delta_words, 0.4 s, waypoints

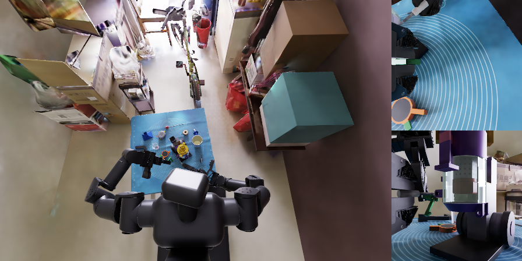R -96 1235 186, -91 -3 42, -2 100 3, 10. L -219 1233 210, 45 89 5, -86 41 29, 9. Camera 1341, -1 94 35, 100 1 0

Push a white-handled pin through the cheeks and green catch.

R tipaway 0 close 10 L right 10 up 2 tipaway 11 cw 13 tipleft 4 close 9
